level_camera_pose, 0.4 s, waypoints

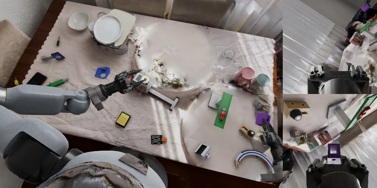R 557 813 164, 4 28 96, -81 -55 20, 34. L 0 752 364, 90 4 43, 20 84 -50, 56. Camera 1011, 0 94 35, 100 0 0
R639703291504528596419445520034 L500688341590504543520584450056

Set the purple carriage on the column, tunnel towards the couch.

R611682304496502600444417499000 L519669338597501526503599485053
